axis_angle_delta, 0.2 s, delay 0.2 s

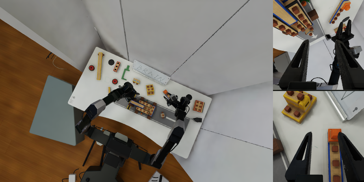R 532 -204 96, 37 76 -53, 88 -46 -4, 45. L 414 29 189, 21 -63 -75, 89 -20 42, 45. Camera 330 -4 1430, 10 4 -99, 41 -91 0

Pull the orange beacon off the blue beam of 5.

right position: 1.7 -1.1 -1.5; rotation: 0.03 -0.99 -0.11 2.6; gripper: 4.6
left position: 0.7 0.1 1.4; rotation: -0.70 -0.56 -0.45 4.6; gripper: 4.6
